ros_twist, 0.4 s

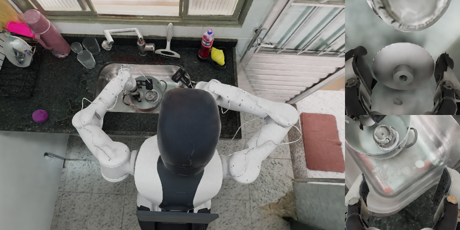R 435 3 104, 43 60 -67, 82 -58 0, 91. L 463 267 -120, 4 -15 -99, -98 -21 -1, 83. Camera -34 24 1074, 29 1 -96, 4 -100 0

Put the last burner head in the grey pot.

right_twist: {linear: {x: -0.001, y: -0.001, z: 0.002}, angular: {x: 0.00, y: 0.00, z: 0.00}}
right_gripper: {position: 0.091}
left_twist: {linear: {x: 0.000, y: 0.003, z: -0.089}, angular: {x: 0.04, y: -0.01, z: 0.00}}
left_gripper: {position: 0.042}
